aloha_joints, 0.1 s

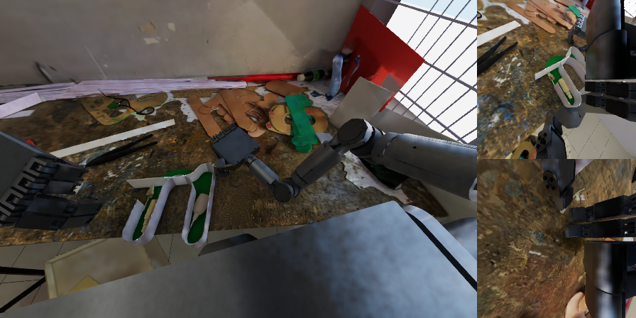R joints -30 91 126 70 -38 -82 -41, 443 -58 14, 13 4 -99, -94 32 -11, 17, tips -109 -57 137, -105 -73 134, -81 -89 135, -51 -80 42, -35 -101 41. L joints -146 -58 -92 73 38 134 64, 280 339 197, 28 -10 -95, -2 -99 10, 78, tips -109 43 150, -142 126 148, -119 145 148, -47 84 39, -29 104 41. Torso joints 96. Base. Head -14 52. Camera 34 -16 568, 59 -15 -79, -25 -97 0
[-2.542, -1.008, -1.608, 1.272, 0.659, 2.345, 1.119, 0.47, -0.109, 0.043, 0.150, -0.142, 0.126, 0.148, -0.119, 0.145, 0.148, -0.047, 0.084, 0.039, -0.029, 0.104, 0.041, -0.520, 1.582, 2.191, 1.219, -0.662, -1.437, -0.722, 0.11, -0.109, -0.057, 0.137, -0.105, -0.073, 0.134, -0.081, -0.089, 0.135, -0.051, -0.080, 0.042, -0.035, -0.101, 0.041, 0.096, 0.000, 0.000, 0.000, -0.251, 0.900]

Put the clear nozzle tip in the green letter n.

[-2.542, -1.008, -1.608, 1.272, 0.659, 2.345, 1.119, 0.46, -0.109, 0.043, 0.150, -0.142, 0.126, 0.148, -0.119, 0.145, 0.148, -0.047, 0.084, 0.039, -0.029, 0.104, 0.041, -0.526, 1.582, 2.188, 1.211, -0.665, -1.437, -0.717, 0.09, -0.109, -0.058, 0.136, -0.105, -0.073, 0.135, -0.081, -0.089, 0.134, -0.052, -0.080, 0.041, -0.035, -0.101, 0.041, 0.096, 0.000, 0.000, 0.000, -0.249, 0.898]
